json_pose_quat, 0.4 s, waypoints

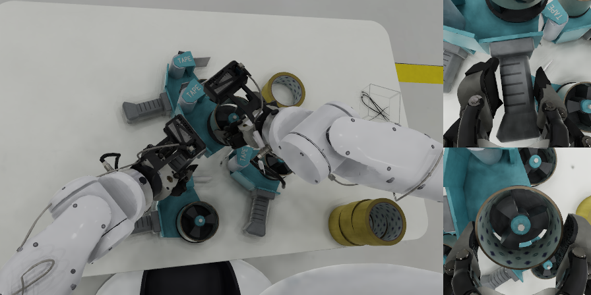R 391 -5 164, 42 24 -88, 64 -77 9, 87. L 323 88 126, 48 -63 -61, -80 -61 0, 36. Camera 161 205 848, 24 -25 -94, -6 -97 24
{"right": {"position": [0.391, -0.005, 0.164], "rotation": [0.042, -0.907, -0.340, -0.245], "gripper": 0.087}, "left": {"position": [0.323, 0.088, 0.126], "rotation": [0.195, 0.805, -0.398, 0.395], "gripper": 0.036}}

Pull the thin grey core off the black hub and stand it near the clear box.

{"right": {"position": [0.397, -0.007, 0.177], "rotation": [0.110, -0.915, -0.319, -0.222], "gripper": 0.047}, "left": {"position": [0.323, 0.089, 0.125], "rotation": [0.193, 0.807, -0.394, 0.395], "gripper": 0.000}}
